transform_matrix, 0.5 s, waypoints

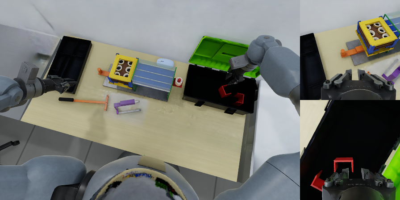R 598 -300 100, 0 1 -100, 88 47 0, 31. L 346 423 232, 54 -20 -82, -34 -94 1, 15. Camera 124 8 948, 30 8 -95, 25 -97 0
right matrix: -0.469 0.883 0.002 0.598 0.883 0.469 0.005 -0.300 0.004 0.004 -1.000 0.100; gripper: 0.031
left matrix: 0.770 -0.339 0.541 0.346 -0.274 -0.941 -0.200 0.423 0.576 0.006 -0.817 0.232; gripper: 0.015

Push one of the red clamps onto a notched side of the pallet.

right matrix: -0.477 0.879 -0.007 0.598 0.879 0.477 -0.004 -0.306 0.000 -0.008 -1.000 0.093
left matrix: 0.770 -0.339 0.540 0.346 -0.274 -0.941 -0.199 0.423 0.576 0.006 -0.817 0.232
